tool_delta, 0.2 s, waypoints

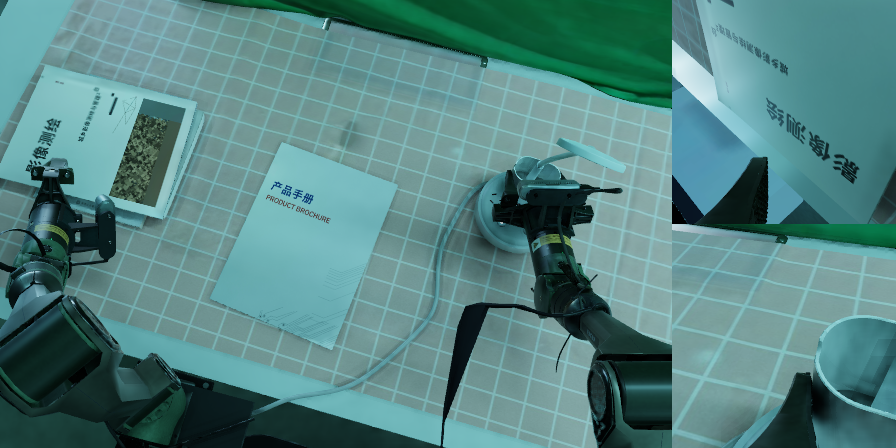R 309 962 383, 3 41 91, 100 -1 -2, 70. L -422 946 355, -22 61 77, -19 74 -64, 95. Camera 1032, 0 95 31, 100 0 0

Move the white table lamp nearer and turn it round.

R501498499500501501516 L500500500500500500501
